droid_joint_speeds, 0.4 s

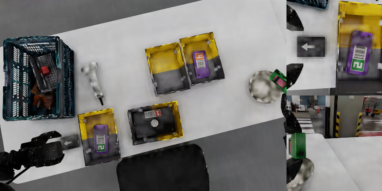R joints -82 -66 153 -106 131 -31 73, 344 -522 132, 83 -38 -41, -43 6 -90, 50. L joints -26 64 -52 -88 -8 11 -58, 365 374 63, -1 -21 -98, -100 3 0, 66. Camera 384 24 853, 11 -2 -99, -25 -97 -1

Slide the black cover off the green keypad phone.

[0.38, 0.32, -0.25, 0.24, -0.43, -0.31, 0.55, 0.92, 0.00, 0.28, 0.00, -0.61, -0.25, 0.21, -0.01, 0.31]
